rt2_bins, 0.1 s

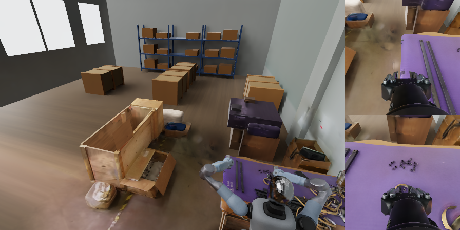R 698 -159 39, 57 4 -82, 7 -100 0, 21. L 623 311 115, 57 -1 -82, 1 -100 1, 42. Camera -922 442 1565, 84 27 -47, 31 -95 0

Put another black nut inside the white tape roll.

0 136 132 128 128 128 122 201 128 128 128 128 128 128 151
